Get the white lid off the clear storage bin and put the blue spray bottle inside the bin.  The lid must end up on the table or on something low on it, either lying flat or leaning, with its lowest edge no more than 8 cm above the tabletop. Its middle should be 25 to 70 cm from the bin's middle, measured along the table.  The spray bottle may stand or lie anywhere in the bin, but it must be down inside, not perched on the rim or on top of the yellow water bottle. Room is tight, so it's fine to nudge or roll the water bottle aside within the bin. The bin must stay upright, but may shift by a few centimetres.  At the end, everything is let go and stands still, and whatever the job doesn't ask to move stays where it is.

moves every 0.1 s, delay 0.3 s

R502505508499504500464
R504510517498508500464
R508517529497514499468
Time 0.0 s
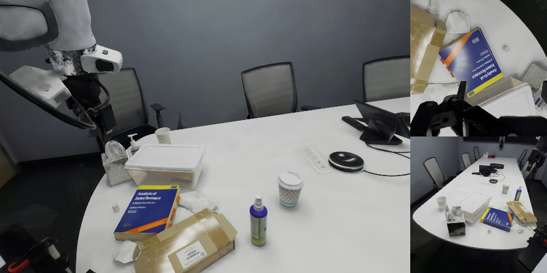C528 R427556372480597517419474553088e370452271

R510523540496518499477
R509521539496516500486
R510521543495517500495
R512521546495519500500
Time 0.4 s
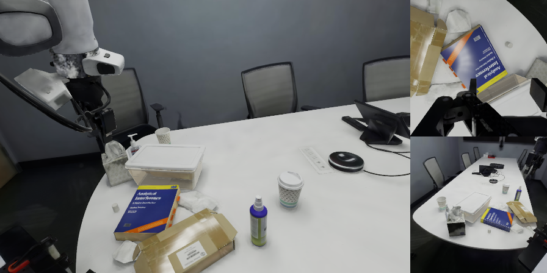C528 R428559375483597517423476559062e372452274

R512518542496517500500
R512520544496518500500
R513522545496519500500
R513519541496517500500
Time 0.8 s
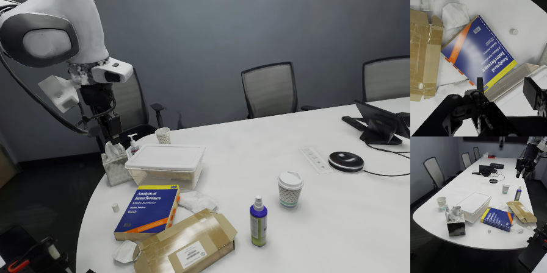C528 R429565385487598514434481572052e376450286

R513521543496518499500
R515522545495519499500
R514520541495516498500
R515522543495517498500
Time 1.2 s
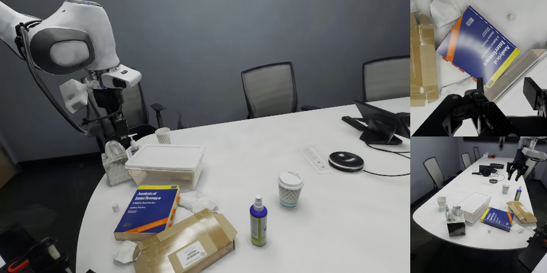C528 R431571395489599513448483584052e382451298

R516523544495518498500
R515521540495516498500
R515522543495517498500
R515523545495518498500
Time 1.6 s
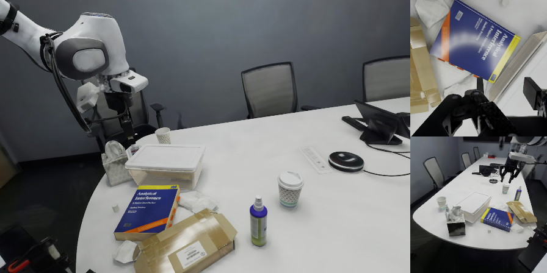C528 R434578407492599510465488593052e388454310

R514520541495516497500
R515522543495517497500
R516523544494518497500
R516521539495517498500
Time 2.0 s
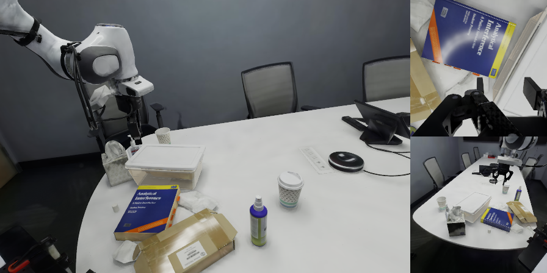C528 R436584416493600507479492597052e392458320

R516521538494517498500
R515519534493516498500
R514517532493514498500
R512511525494510498500
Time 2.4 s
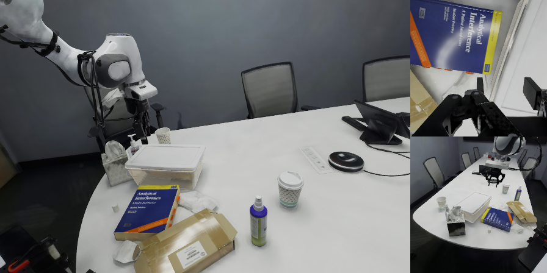C528 R438591428496600505498495600052e395465332

R511509521495509499500
R511507517495508499500
R510506515495508499500
R508505514495507498500
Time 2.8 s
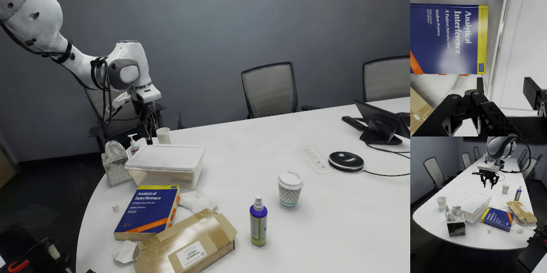C528 R440596436497600502510498600052e397471340

R507504513496506498500
R505502509496504498500
R506502508496504499500
R506502508496504499500
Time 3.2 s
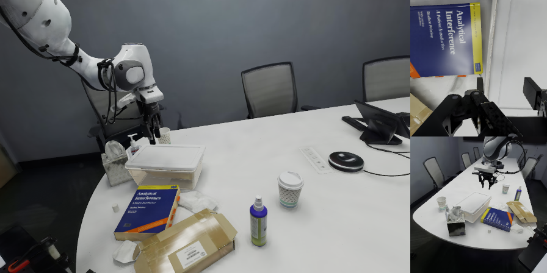C528 R441598439497600501516500599052e398475344

R507502508496505499500
R506501507496504499500
R505500505497503499500
R504499504497502499500
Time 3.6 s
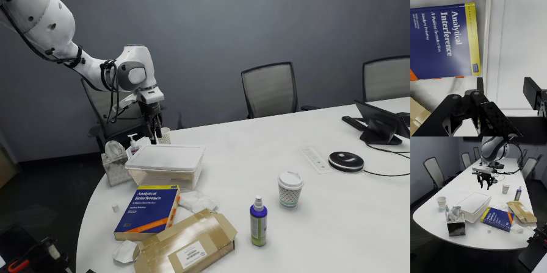C528 R442600441497600500519501598052e398477346

R503498502497501499500
R502497501497501499500
R502497501497501499500
R502498501
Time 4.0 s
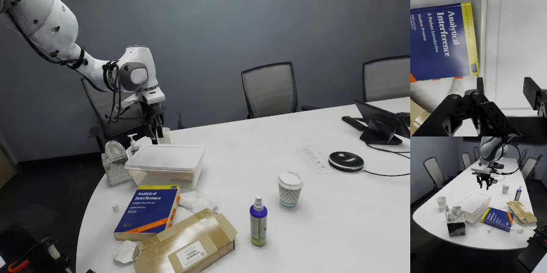C528 R443600443497600499521501598052e398479348

R502499501
R502500500
hold
hold
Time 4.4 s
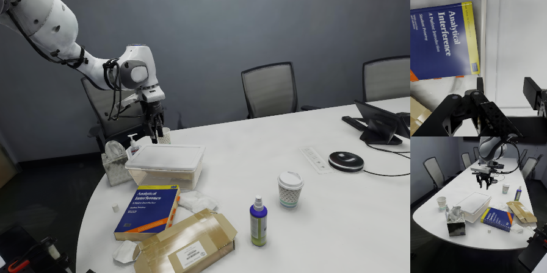C528 R443600443498600497522503597052e398480348

hold
hold
hold
R497511499
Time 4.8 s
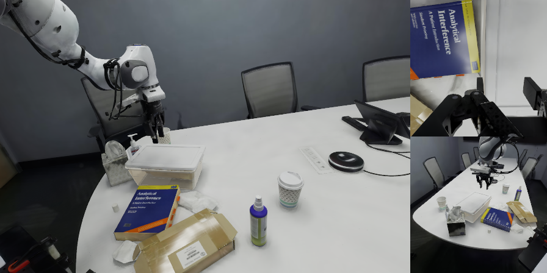C528 R443600443498600496522504597052e398480349

R495521499
R492535499
R490545500
R491546502
R490547502503500499500
R490544502503500499500
R491538502503500499500
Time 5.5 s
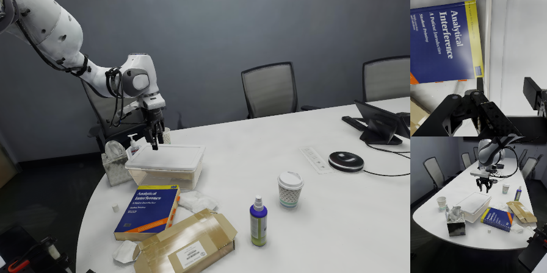C528 R441610442498600494522507597052e398484352

R493527502503500500500
R494521502504500500500
R495517503504500500500
R495516503504500500500
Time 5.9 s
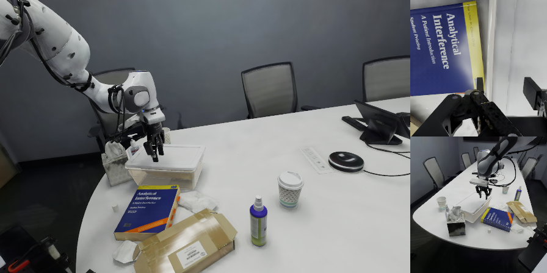C528 R439622442499600493521507598052e398489356

R495515503504501500500
R495513503504501500500
R495510503504501500500
R495509503503501501500
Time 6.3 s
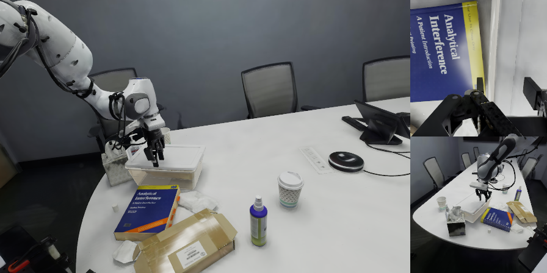C528 R438627441499600493521507598052e398492357

R495509503503501501500
R495510503504501501500
R496509504504501500500
R496508504504501501500
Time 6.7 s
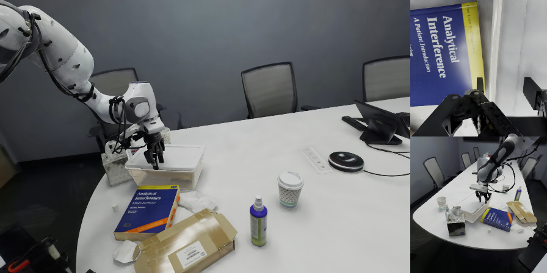C528 R437630441499600493520507598052e398494358

R495508503503501501500
R496508503503501501500
R496508503503501501500
R496508503503501501500
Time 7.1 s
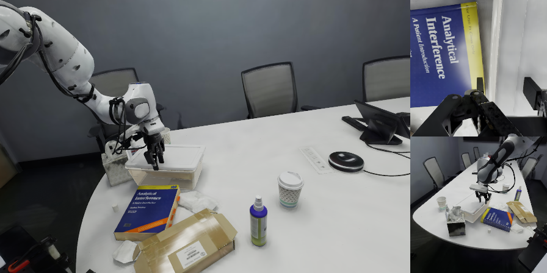C528 R438630441500600494520506598052e398494358

R496508502503501501500
R495507501
R495507500
R495507500
R495507500
R495507500
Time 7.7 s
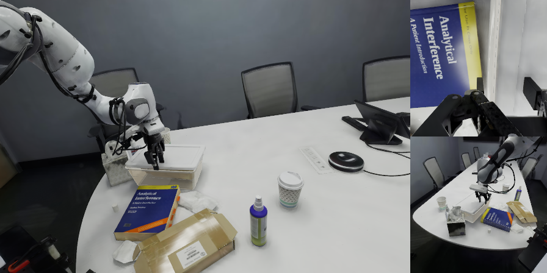C528 R438631442500600495521505598052e398494358

R495507500
R495507500
R495505500
R495502500
R495502500502501501460
R495502500502501501460
R495502498501501502460
R494503495500501502461
R494504494500501502469
R494505494500501502475
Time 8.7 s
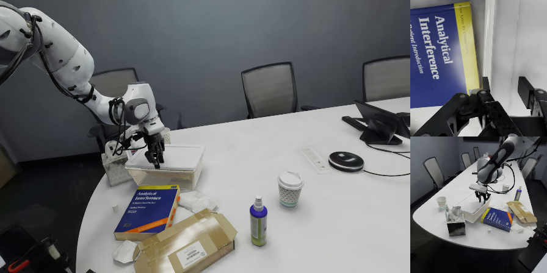C528 R438630443501600497521503598035e398494358

R494505494500501502475
R494505494500501502475
R494505494
R494505494
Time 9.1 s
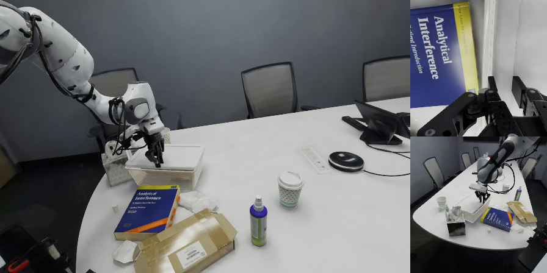C528 R438630444501600497521503598025e398492358

R494505494
R494505494
R494493493
R494480493
R493466482
R492452472
R492451459499500501490
R492455449
R491464443
R491474440
R492481440501498499490
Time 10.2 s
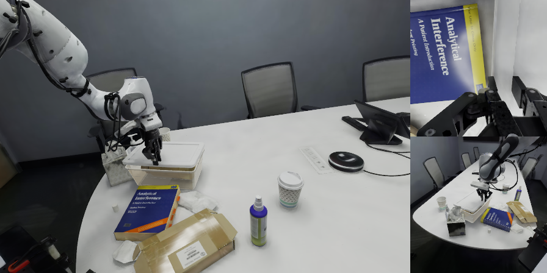C528 R437623439500600497522503598025e397487354

R492485441501498498490
R492486441501497498490
R492485442501497498490
R493485443501496498490
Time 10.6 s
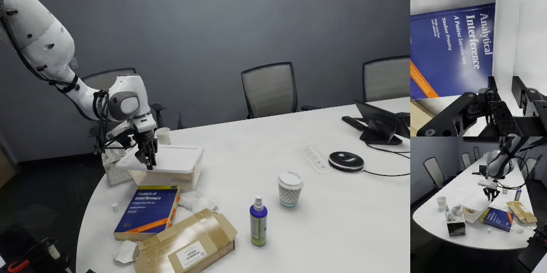C528 R436620422499600495524505597025e396476346

R494484444501496498490
R494484444502496497490
R494485445502496497490
R493486445502496498490
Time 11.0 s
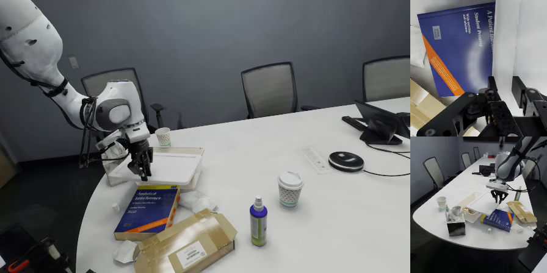C528 R434620408500600494524506597025e394471341

R492488445502496498490
R492488447502496498490
R493496449502496498490
R492503453502496498490
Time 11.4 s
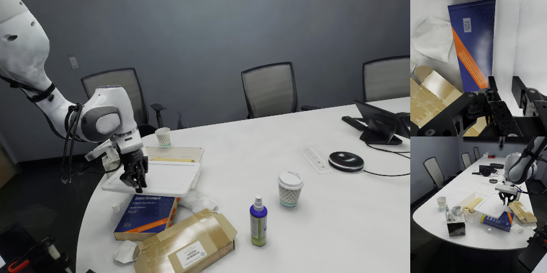C528 R433621391502600493524506597025e393466334

R493509456502496498490
R494519465501496499490
R496526474501497499490
R499530482502497499490
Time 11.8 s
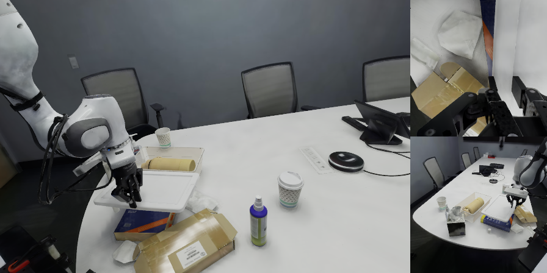C528 R432623378503600493524506597025e393464331

R501525490502497499490
R502523495502497500490
R502519499502497500490
R503516503502498500490
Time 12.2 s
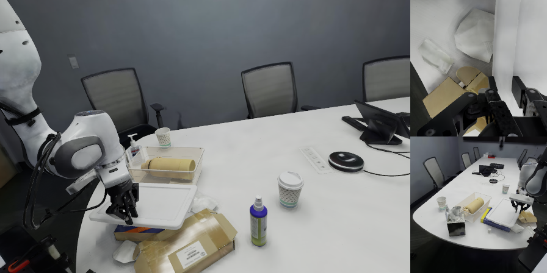C528 R431631370504600493523506597025e395466334

R504513505
R504511506
R504507506
R504506506
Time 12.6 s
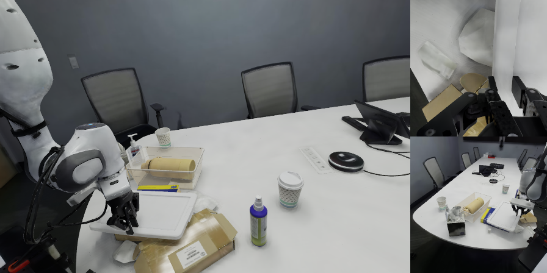C528 R430638367504600493523506597025e398471340

R504506506
R504506506
R504507506
R504504506
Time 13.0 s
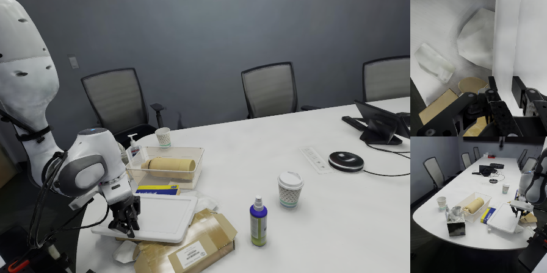C528 R430641367504600492523506597025e399474342

R505501506
R504500505
R504500504
R504500504501498500525
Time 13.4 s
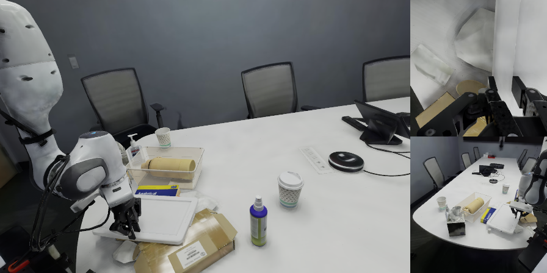C528 R430643368504600493523506597025e400476344

R504499504501498500525
R503500504501498500525
R502499503501499500517
R501499501501499500509
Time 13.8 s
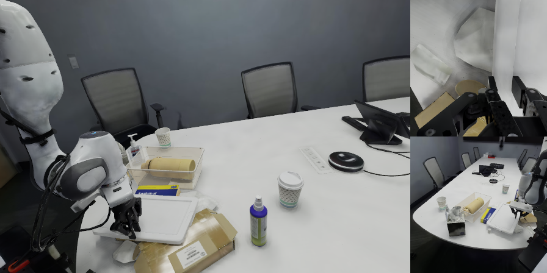C528 R430643368504600493522506597029e400476344

hold
hold
R498499499
R498499499
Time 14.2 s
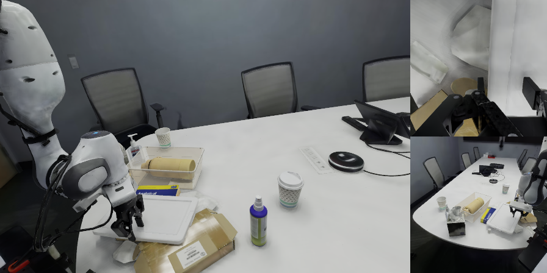C528 R431643369505600494521505598050e401476344

R498499499
R499499499
R499499499
R499499499
R499499499
R499499499
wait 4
R500486500500498499530
R500474500500496498530
R506453499501492496527
R511436498501488494518
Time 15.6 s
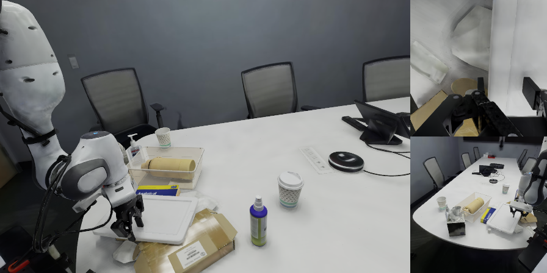C528 R431643369505600495521504598052e401476343

R525433495501485493509
R535436493500483493500
R540453490500484495500
R543469489499487496500
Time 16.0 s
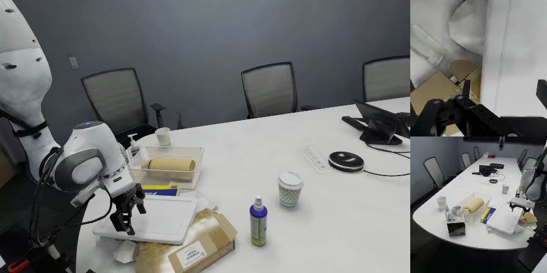C528 R437630370513599498512500599081e395469337

R544481489498488497500
R532490492497491498500
R537492495498491497500
R542492497498491497500
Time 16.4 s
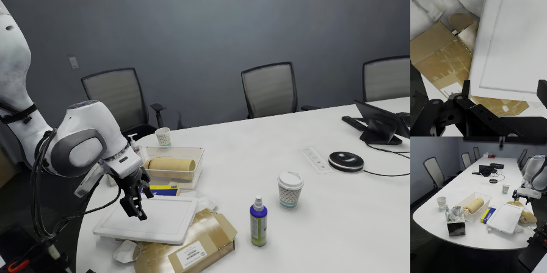C528 R447619369518598502500498600080e392462329

R549492498499490496500
R540494499499492497500
R542495499499492496500
R544496500499490496500
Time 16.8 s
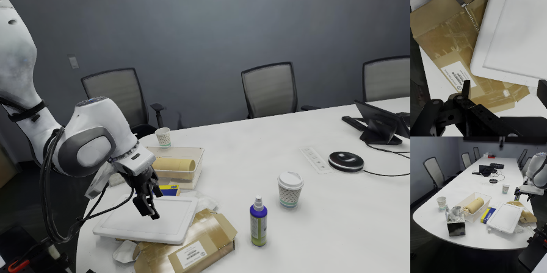C528 R459616367521598504492498600080e396462326

R550496501499489495500
R541499501499491496500
R543499500499492495500
R545500501499491495500
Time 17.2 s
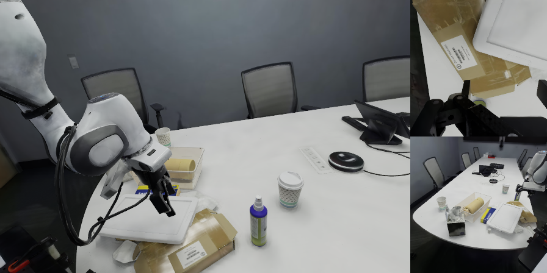C528 R468614366523597506486497599080e400462324

R551499501499489495500
R542501501499491496500
R544500500499491496500
R546500501499491495500
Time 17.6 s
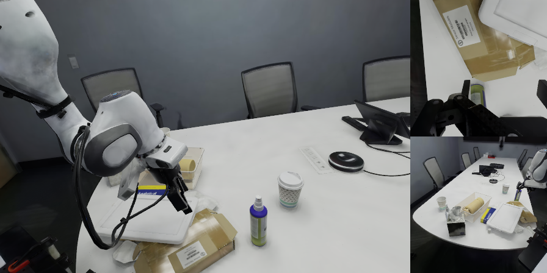C528 R481612366527596509478497597080e406464322

R552499501499490495500
R542501501499492496500
R544501500499491496500
R544501501499491496500
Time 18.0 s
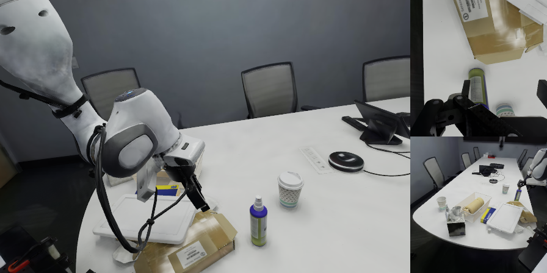C528 R491610365530595511472498596080e411465320

R546500502500490496500
R539501501500492497500
R535503500499493497500
R531503501499494497500
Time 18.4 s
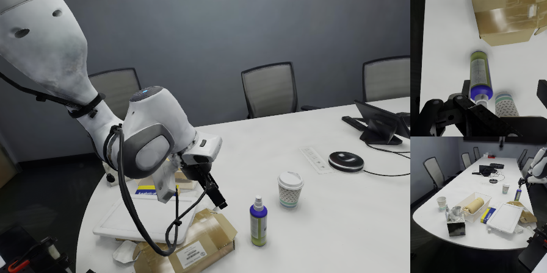C528 R503608365533593514465498594080e417468317

R528503503499494497500
R525503503499494498500
R523504502499495498500
R519504501499496499500
